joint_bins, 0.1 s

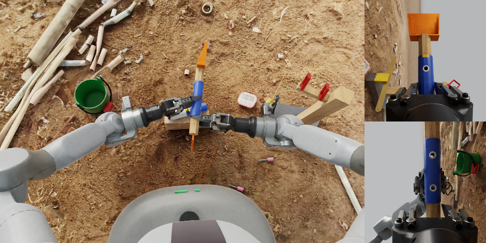R joints -7 45 -79 70 125 -27 -59, 409 -21 295, 14 99 -1, -2 -1 -100, 49. L joints 14 -52 68 -65 -132 22 50, 479 -29 289, 30 -95 0, 0 0 100, 32. Camera 148 25 1255, 26 0 -97, -2 -100 0

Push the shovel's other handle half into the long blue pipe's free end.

128 128 128 128 128 128 128 131 128 128 128 128 128 128 128 0
